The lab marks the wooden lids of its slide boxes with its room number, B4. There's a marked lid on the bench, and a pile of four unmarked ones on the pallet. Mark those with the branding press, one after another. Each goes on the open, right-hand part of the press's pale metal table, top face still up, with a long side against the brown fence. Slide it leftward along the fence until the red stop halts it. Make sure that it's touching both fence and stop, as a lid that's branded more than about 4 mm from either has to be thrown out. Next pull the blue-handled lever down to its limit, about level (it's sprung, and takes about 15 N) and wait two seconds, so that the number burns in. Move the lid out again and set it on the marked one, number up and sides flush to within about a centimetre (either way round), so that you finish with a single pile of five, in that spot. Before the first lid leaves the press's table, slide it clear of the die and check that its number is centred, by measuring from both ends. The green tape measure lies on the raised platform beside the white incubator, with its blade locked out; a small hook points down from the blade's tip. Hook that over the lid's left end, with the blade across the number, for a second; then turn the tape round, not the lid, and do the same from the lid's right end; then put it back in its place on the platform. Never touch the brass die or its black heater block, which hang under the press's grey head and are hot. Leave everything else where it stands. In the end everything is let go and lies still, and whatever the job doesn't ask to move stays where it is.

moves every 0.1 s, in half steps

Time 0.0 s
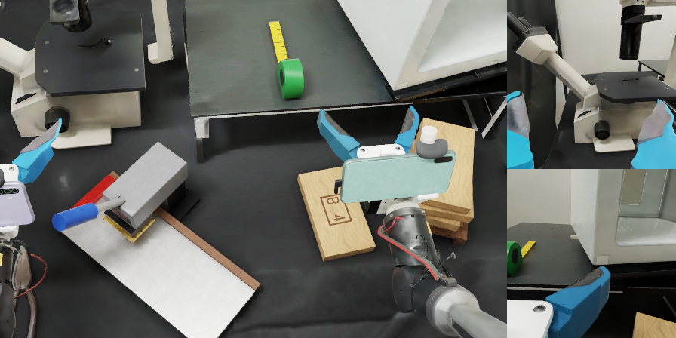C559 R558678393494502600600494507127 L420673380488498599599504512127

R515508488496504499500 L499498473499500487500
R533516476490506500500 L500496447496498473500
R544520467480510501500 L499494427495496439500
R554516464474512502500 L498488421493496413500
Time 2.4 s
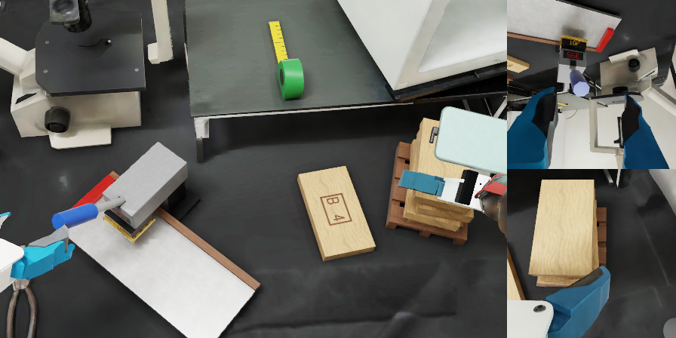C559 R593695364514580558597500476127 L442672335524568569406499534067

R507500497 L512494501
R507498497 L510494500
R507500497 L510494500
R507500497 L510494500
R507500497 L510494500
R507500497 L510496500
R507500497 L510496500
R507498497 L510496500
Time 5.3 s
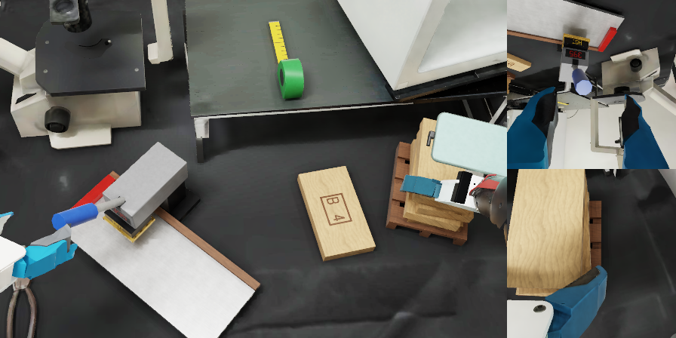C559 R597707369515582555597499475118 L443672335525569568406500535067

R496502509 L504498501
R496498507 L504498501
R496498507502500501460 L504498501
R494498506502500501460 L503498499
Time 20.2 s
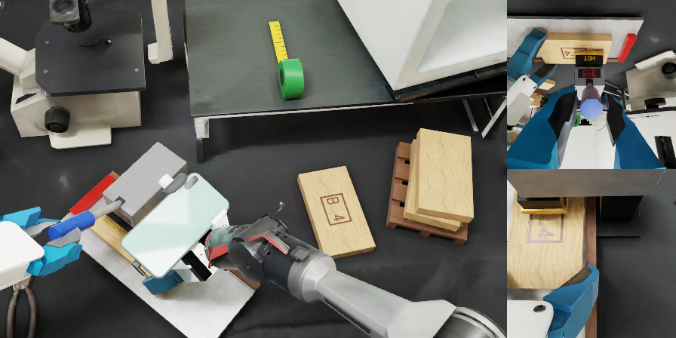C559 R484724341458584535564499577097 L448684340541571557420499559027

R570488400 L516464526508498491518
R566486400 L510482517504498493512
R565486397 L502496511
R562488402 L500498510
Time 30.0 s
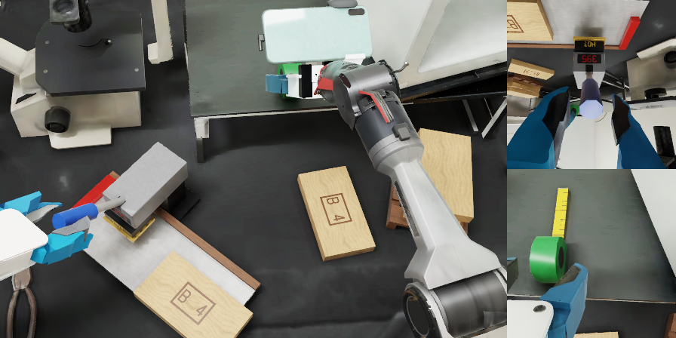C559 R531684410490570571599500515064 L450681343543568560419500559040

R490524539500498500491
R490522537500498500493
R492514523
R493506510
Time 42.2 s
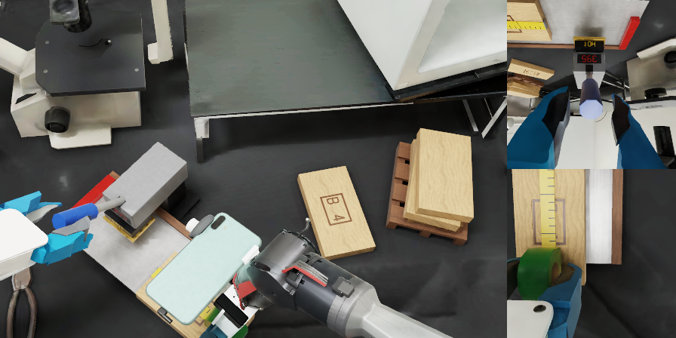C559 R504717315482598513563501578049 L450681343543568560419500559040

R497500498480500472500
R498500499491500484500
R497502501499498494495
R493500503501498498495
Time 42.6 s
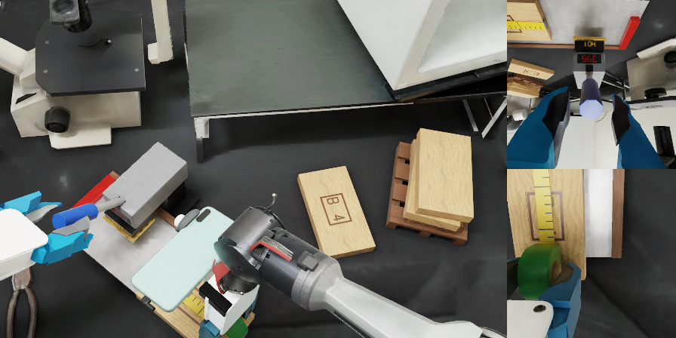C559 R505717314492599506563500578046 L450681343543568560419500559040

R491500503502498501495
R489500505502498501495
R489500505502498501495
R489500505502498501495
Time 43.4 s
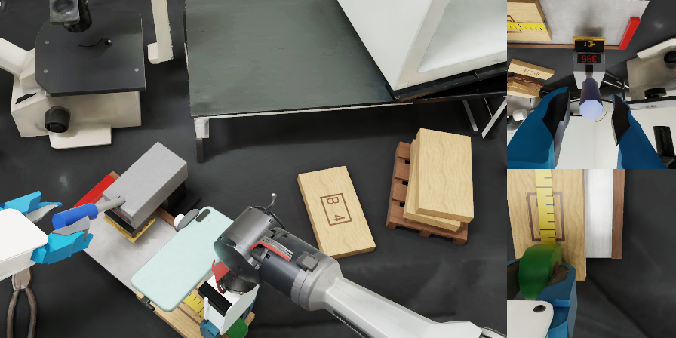C559 R505717314492599506563500578032 L450681343543568560419500559040

R491500503502500501495
R493500503502500501495
R493500503502498501495
R493500503502498501495
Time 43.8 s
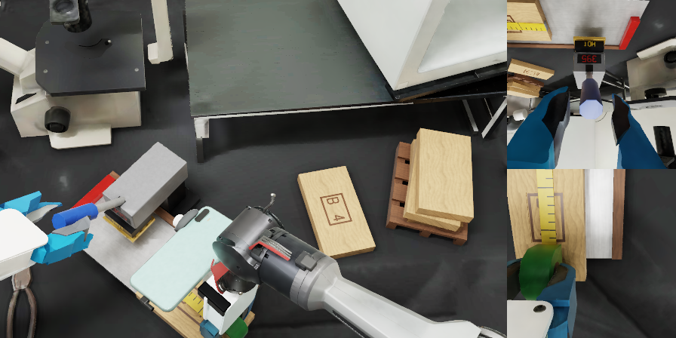C559 R505717314492599506563500578031 L450681343543568560419500559040

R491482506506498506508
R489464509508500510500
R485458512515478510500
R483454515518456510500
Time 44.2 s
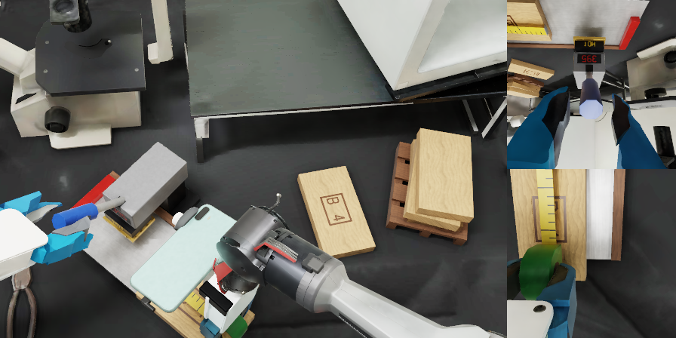C559 R504714315489599508559499581031 L450681343543568560419500559040

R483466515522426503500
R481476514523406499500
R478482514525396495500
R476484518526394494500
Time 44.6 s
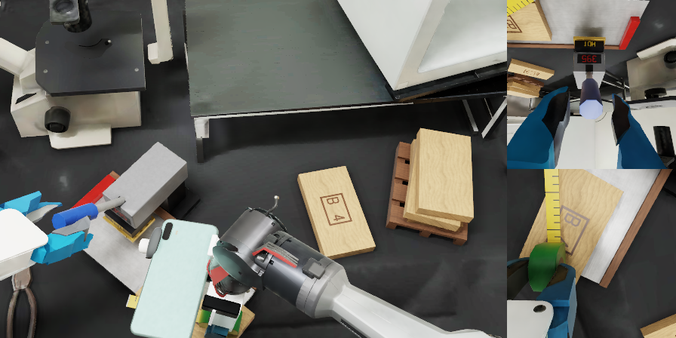C559 R502711317485598512513490599031 L450681343543568560419500559040

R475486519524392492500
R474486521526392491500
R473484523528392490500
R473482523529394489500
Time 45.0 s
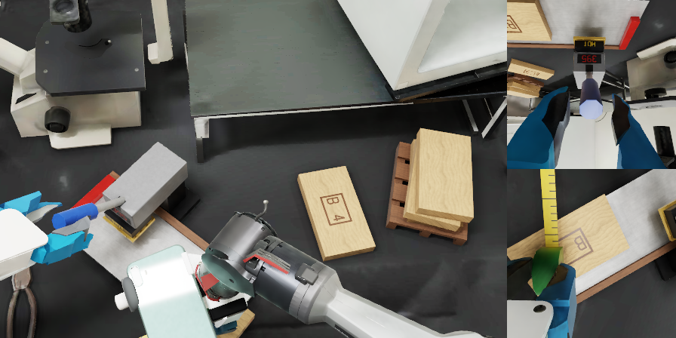C559 R498709319481597513454479587031 L450681343543568560419500559040

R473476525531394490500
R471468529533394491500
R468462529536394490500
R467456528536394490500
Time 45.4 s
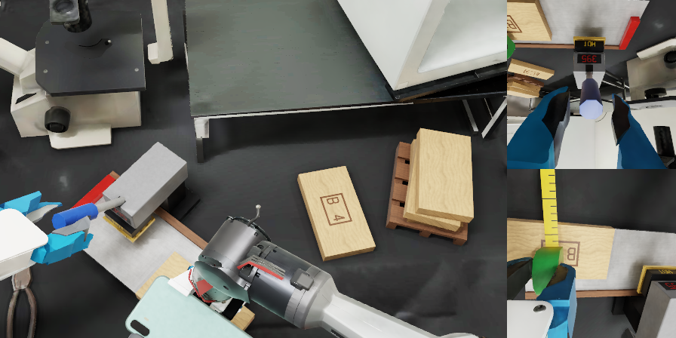C559 R494707322479597515413475543031 L450681343543568560419500559040

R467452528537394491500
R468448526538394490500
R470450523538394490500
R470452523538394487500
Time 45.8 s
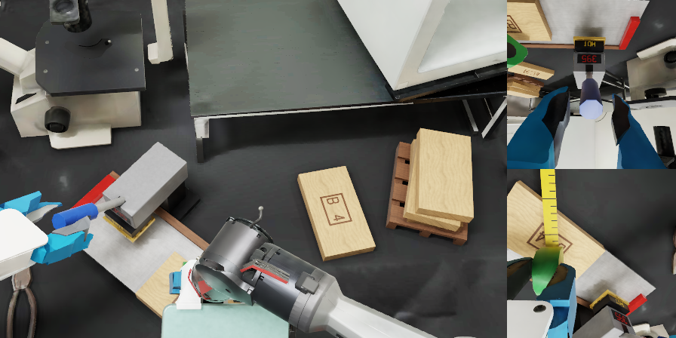C559 R490702325476596516404479483031 L450681343543568560419500559040

R474460521536394486500
R479466520536396483500
R486474517532408485500
R490478518528422487500
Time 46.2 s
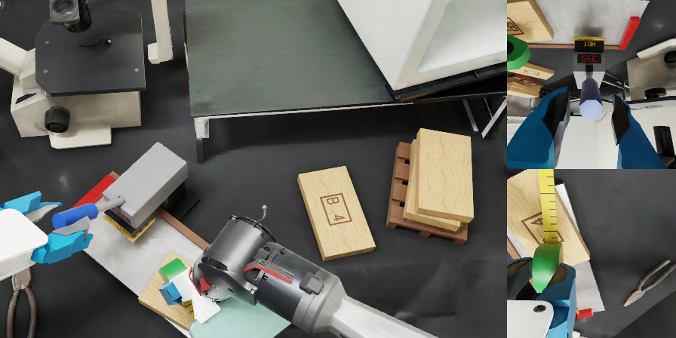C559 R487700325476596515427492432031 L450681343543568560419500559040

R495480518519452493500
R497482515513476499500
R497482512508494503500
R495482511507498504500
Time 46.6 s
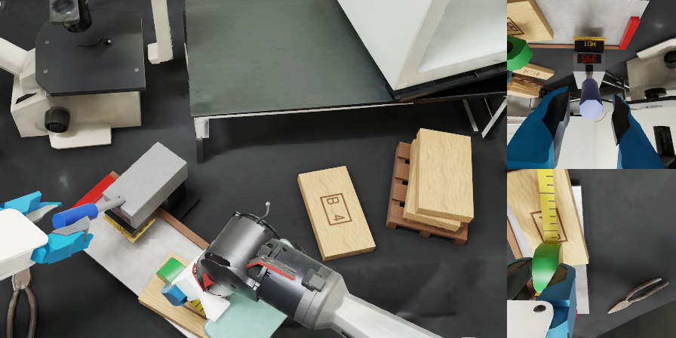C559 R487700326477596515438497422031 L450681343543568560419500559040

R495480511507498504500
R495480511507498504500
R495482511507498504500
R493480510507498504500
R493480510507498504500
R493480510506500506500
R492480512506500506500
R490480510506498506500
R490480510506498506500
R492480512506500506500
R492480512506500506500
R492480512506500506500
R490480510506500506500
R490480510506500506500
R493480510506500506500
R492480512506500506500
R490480510506500506500
R492480509506500506500
R492480512506500506500
R492480512506500506500
R490480510506500506500
R492470509507500507500
R493458510507500507500
R493458514509492508500
R495460518509486508500
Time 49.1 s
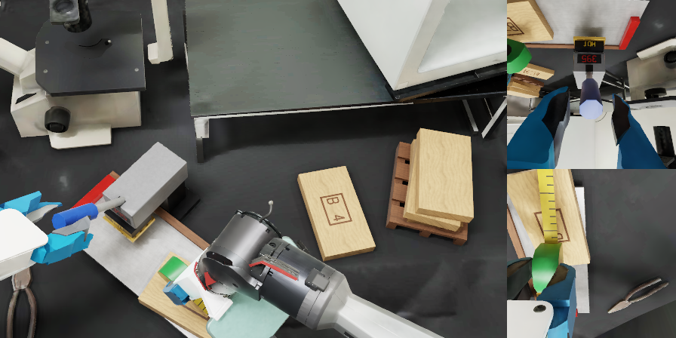C559 R488699326477596516439498420031 L450681343543568560419500559040

R494466523509478511500
R493472522509476511500
R492488516506482509500
R488502511502490504500
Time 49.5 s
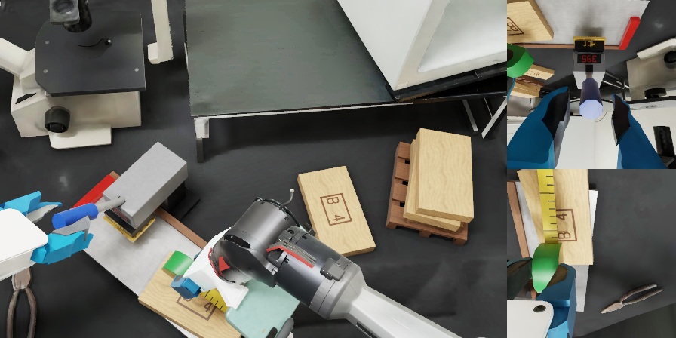C559 R490698328475596514448499414031 L450681343543568560419500559040

R483512510501496503500
R478522511497498501500
R472524517497498501500
R465522520499500502500
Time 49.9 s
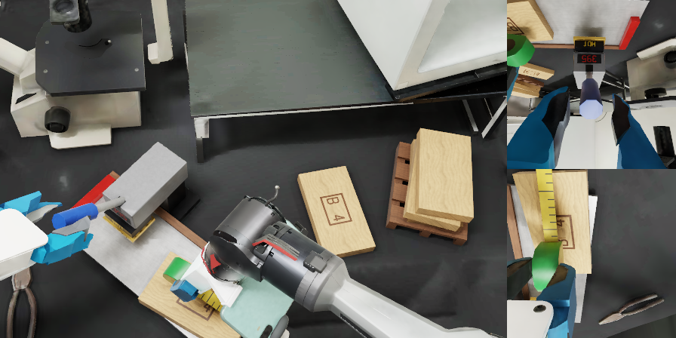C559 R489704328479597511450499414031 L450681343543568560419500559040

R463518523502500501500
R461518522
R459518521501500503500
R458518522502500501500
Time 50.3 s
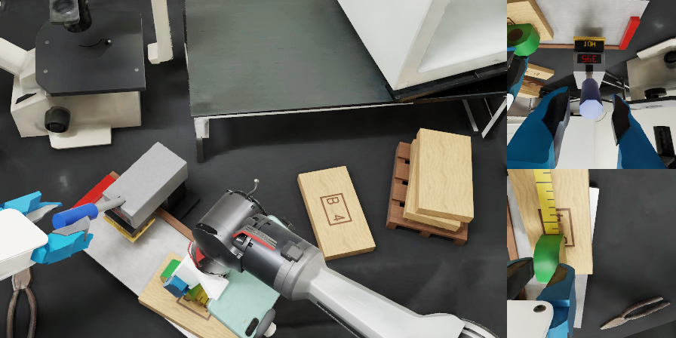C559 R486707331480597510449498414029 L450681343543568560419500559040

R459522521
R463528516
R467526514
R467526514
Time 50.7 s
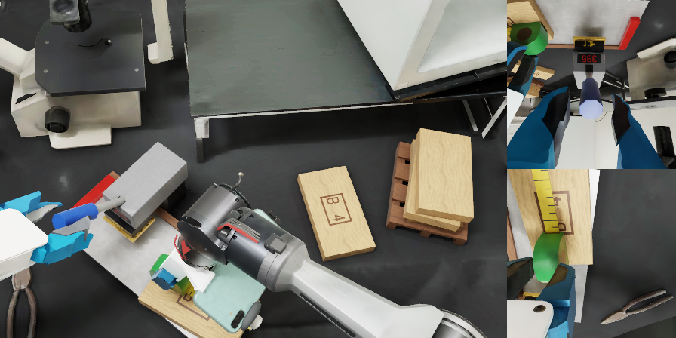C559 R481708334479597511449499414030 L450681343543568560419500559040

R467526514
R468524512499500502500
R476526508
R478524507
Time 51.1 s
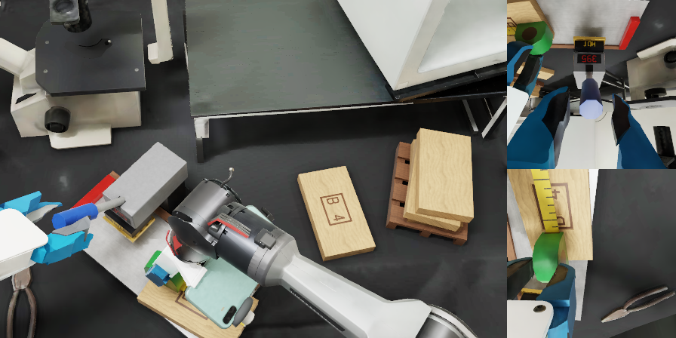C559 R479708335479597511449499414030 L450681343543568560419500559040

R481524507
R481524507
R481524507
R481524507
R482524505
R482524505
R482524505
R482524505
R482524505
R482524505
R482524505
R482524505
R482524505
R482526505
R482524505
R482524505
R482524505
R482524505
R491516506500500500505
R499506504
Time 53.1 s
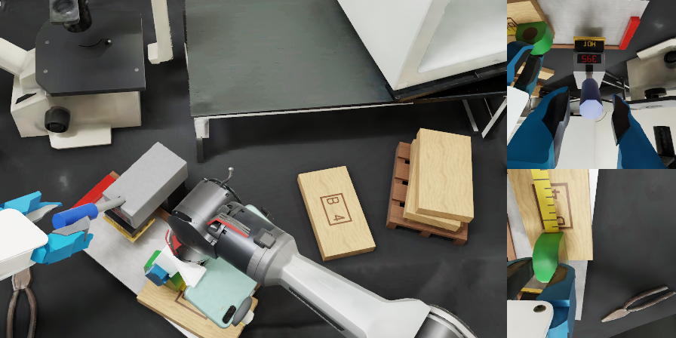C559 R479708335479597511449499414030 L450681343543568560419500559040

R499508504500500500520
R498510503500500500520
R496508502502500501511
R494502501
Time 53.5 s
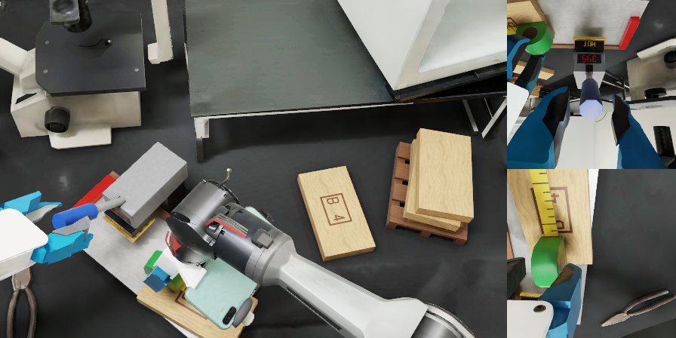C559 R480710334481598510449498414049 L450681343543568560419500559040

R492498504
R490494508
R489508509501500503500
R489522509500498500500
R486534510498498499500
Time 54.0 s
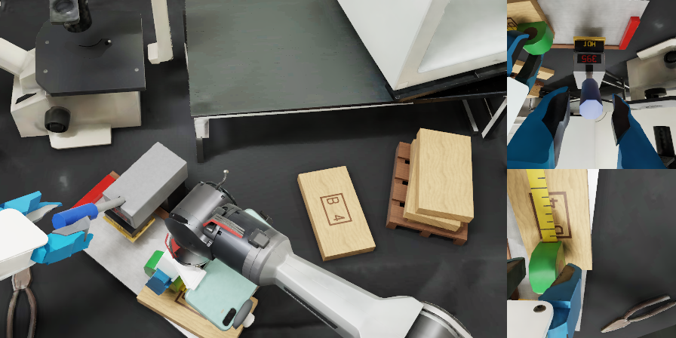C559 R480712334483598508449498414049 L450681343543568560419500559040

R484538509
R483522510
R484508509
R487500508501498506495
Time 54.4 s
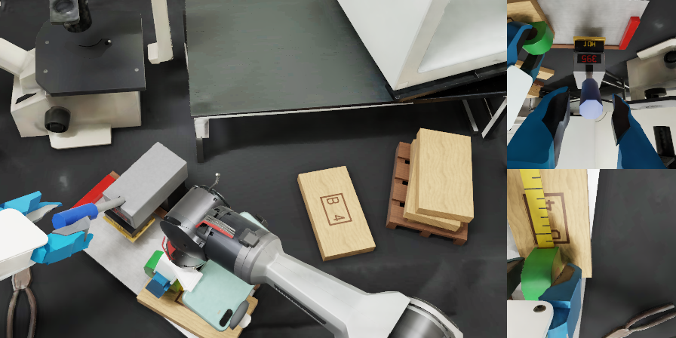C559 R480716334484598507449498414048 L450681343543568560419500559040

R488498507501498506495
R488498507502500504490
R488498507502500504490
R488498507502500504490
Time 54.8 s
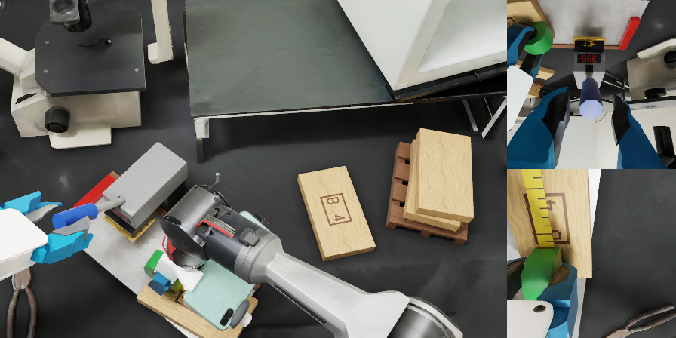C559 R480717334484598507450498414035 L450681343543568560419500559040

R488498507501500506490
R487496505501500506490
R488496507501500506490
R488496507502500504495
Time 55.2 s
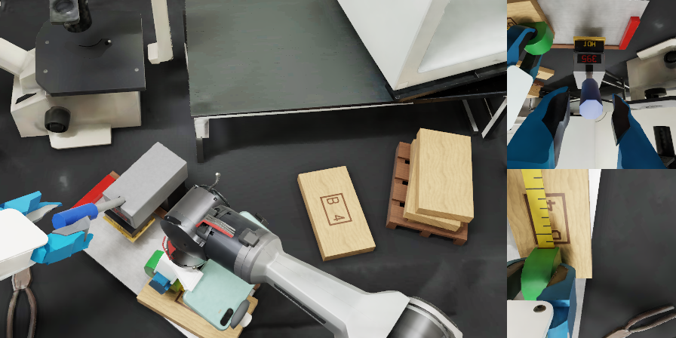C559 R480717334484598507450498414031 L450681343543568560419500559040

R488496507502500504495
R488496507502500504495
R488496507501500506505
R488496507
R488496507
R488496507
R488496507
R488496507
R488496507
R488496507
R490496508
R490496508
R491498506
R488496507
R499492502
R509486497502500501500
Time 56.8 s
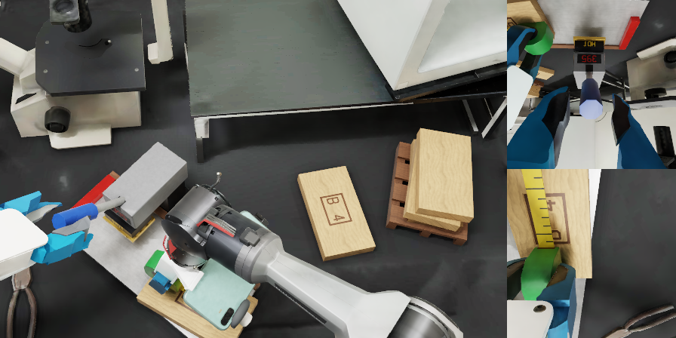C559 R480717334484598507450498414031 L450681343543568560419500559040

R509468494504500505500
R506450492506498509500
R502434489507504514500
R498428489508512517500
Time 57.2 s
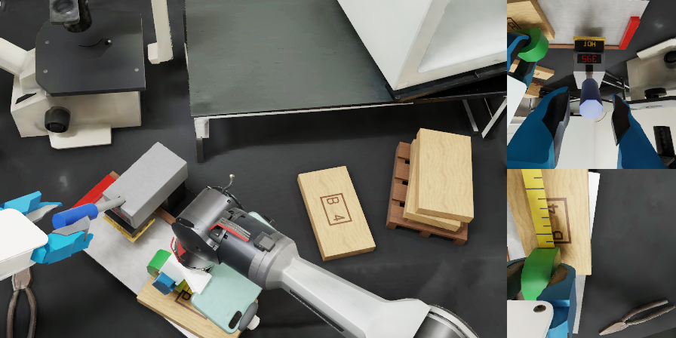C559 R482711333481598509449498414031 L450681343543568560419500559040

R501448488498542518500
R502468489488570518500
R509488487479592517500
R516498484476600518500
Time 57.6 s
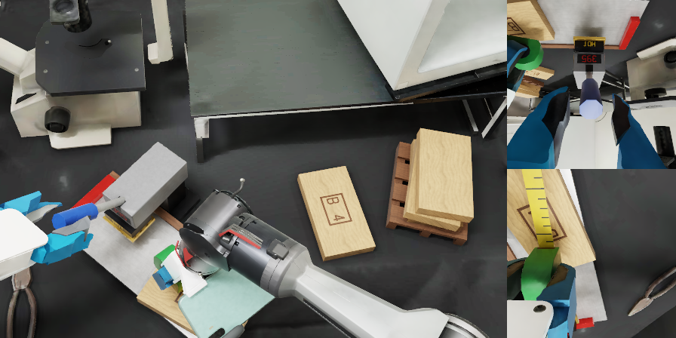C559 R484709332478597511421489440031 L450681343543568560419500559040

R523504480474602516500
R527506477474604514500
R530502477475604515500
R533498476475604515500
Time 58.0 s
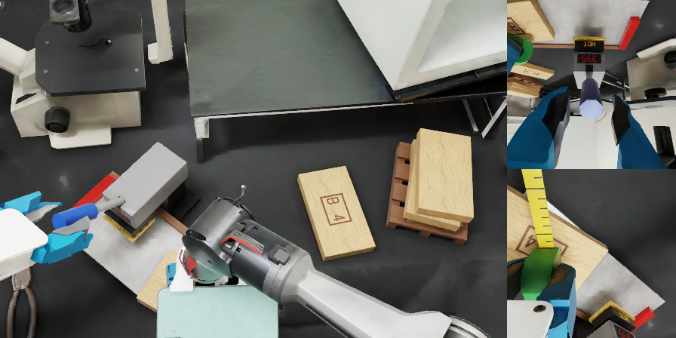C559 R490712329480598510402481496031 L450681343543568560419500559040

R535492473477604516500
R537486474477604516500
R537484477480606515500
R538482480480606515500
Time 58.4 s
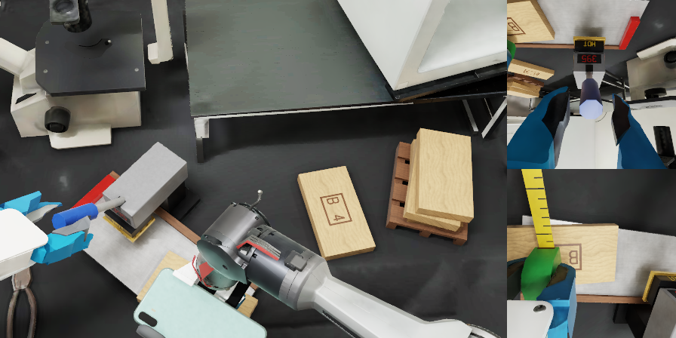C559 R497712324481598509418479553031 L450681343543568560419500559040

R534484482478606514500
R530484484479606517500
R525486488478606514500
R519488489478606514500
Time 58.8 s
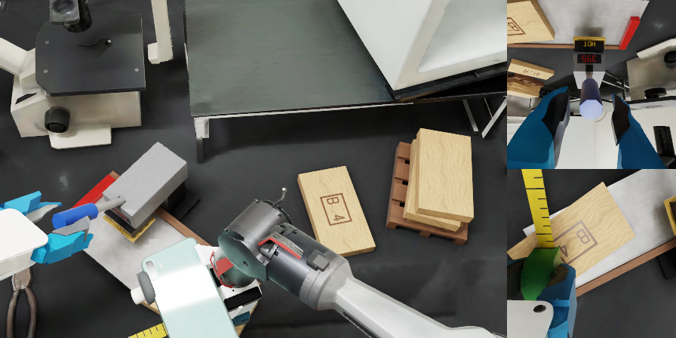C559 R503711321481598510464483592031 L450681343543568560419500559040

R513488492478606514500
R510490492478606514500
R505490496479604513500
R499492497479600513500
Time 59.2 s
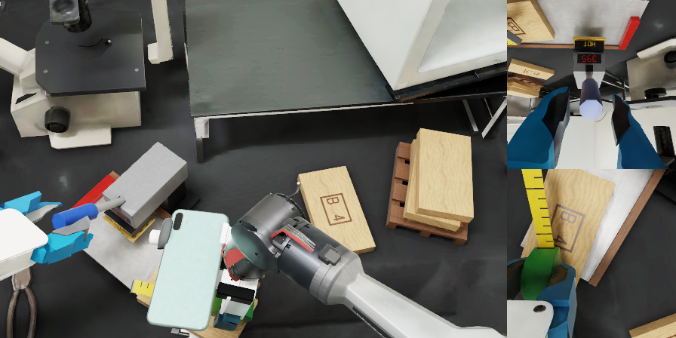C559 R505711320482598510522494597031 L450681343543568560419500559040

R498506499484574506500
R497520501488550499500
R498530499492524494500
R500538500493512493500
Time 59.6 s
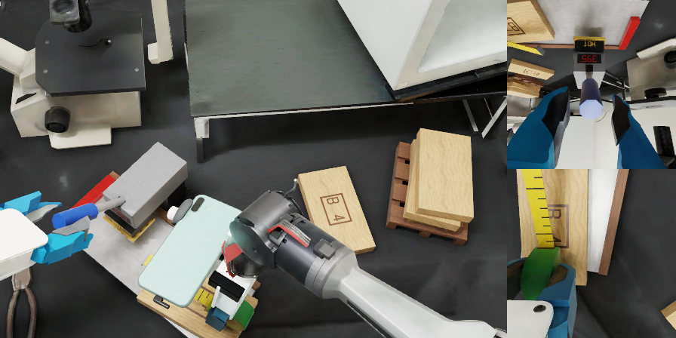C559 R505714319485599508548500588031 L450681343543568560419500559040

R502526501496504495500
R501512503
R502510501499500497519
R503510499499500497519
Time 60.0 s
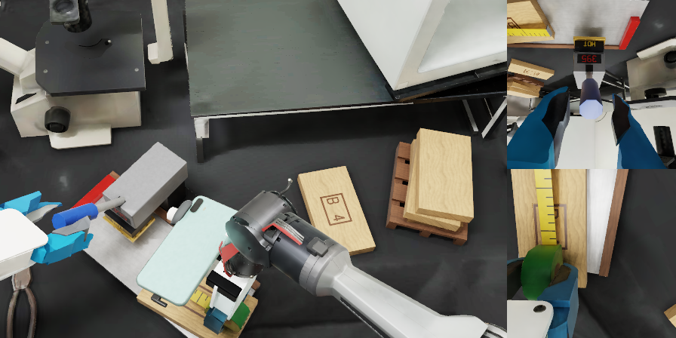C559 R505715319486599507549501587043 L450681343543568560419500559040

R503508499499500497511
R503506499
R503506499
R503506499
R503504499
R502504501509500511500
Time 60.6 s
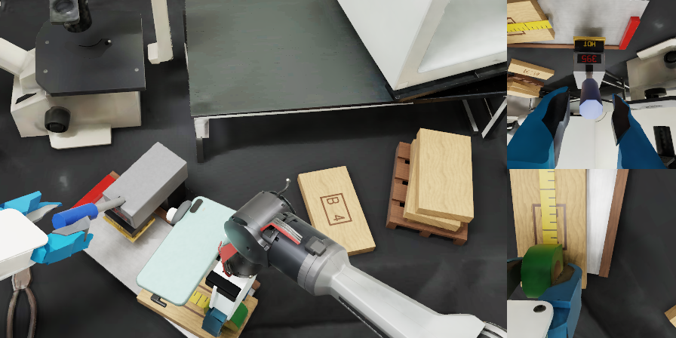C559 R505716319486599507549500587049 L450681343543568560419500559040

R499504502516502526500
R497498505524500540500
R490490508526500547500
R488486511528500551500
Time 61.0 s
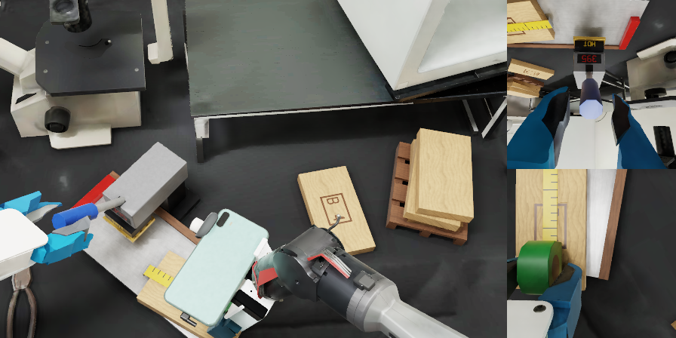C559 R505718319467593518549500587049 L450681343543568560419500559040

R485486512528502551500
R487486513530502549500
R487484513529502546500
R491484513520502531500
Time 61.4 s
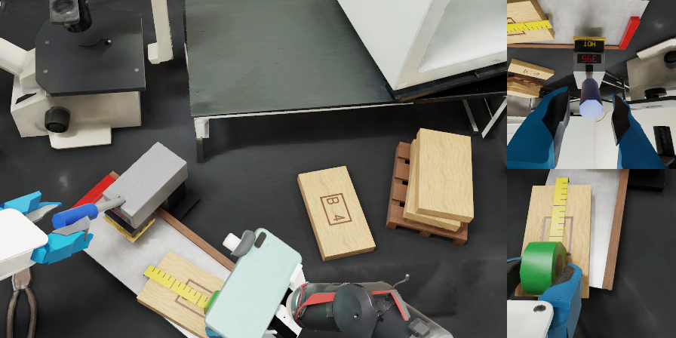C559 R503718319445578529548502588049 L450681343543568560419500559040

R493484514513502516500
R495486511506502509495
R498490506504502505495
R499492504502502504490
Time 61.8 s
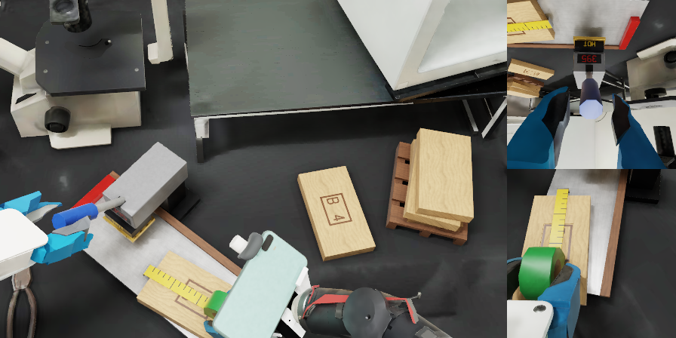C559 R502717320441574532548501588043 L450681343543568560419500559040

R501492503502502501490
R501492503502502501490
R501492503501502503490
R501492503502500501490
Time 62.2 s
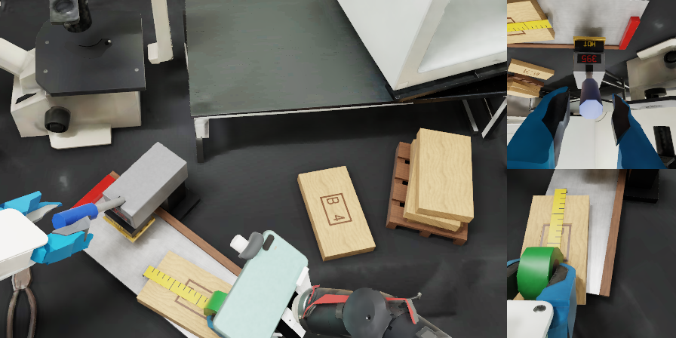C559 R503717320441574532549501587031 L450681343543568560419500559040

R499492502502500501490
R499492502501500503495
R499492502502500501495
R499472502502500501495
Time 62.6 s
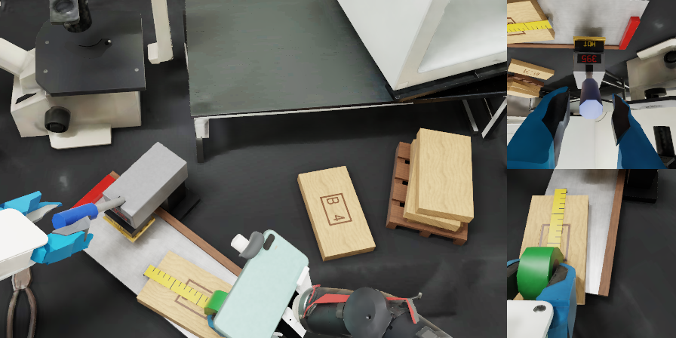C559 R503717321441574532549501587031 L450681343543568560419500559040

R499450502502500504505
R508414510
R519384518502502504500
R535376545502512504500
